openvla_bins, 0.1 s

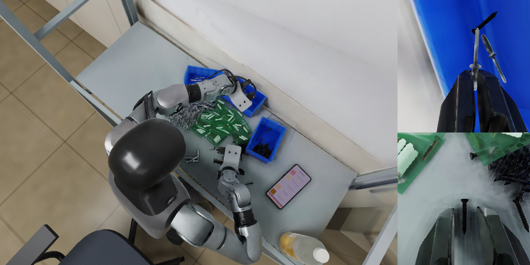R 110 84 885, 13 -43 89, 98 19 -5, 16. L 165 -160 931, 53 -4 84, -69 55 46, 4. Camera 881, 0 -30 -95

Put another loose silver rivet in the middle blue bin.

128 129 129 128 129 129 54 129 128 130 128 128 128 0
